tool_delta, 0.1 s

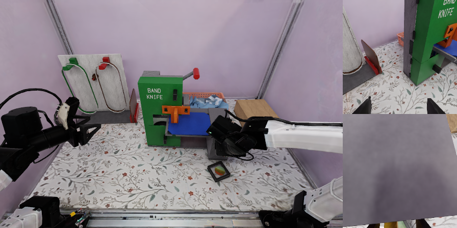R 210 529 418, 7 81 58, 100 -2 -9, 41. L -286 395 427, 59 26 76, 79 1 -62, 67. Camera 647, -1 64 77, 100 1 0

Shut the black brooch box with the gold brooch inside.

R493496499502498499501 L500500500500500500499
